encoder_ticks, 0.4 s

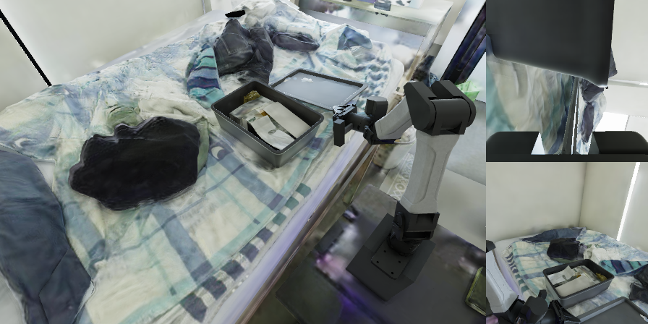R joints -44 116 49 46 -37 -103, 414 -303 67, 95 -8 -29, 29 -3 96, 11. Camera 70 500 722, 48 -43 -76, -70 -71 -4
1551,3369,2602,2570,1631,874,11

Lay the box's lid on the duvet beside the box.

1556,3400,2616,2518,1656,843,0
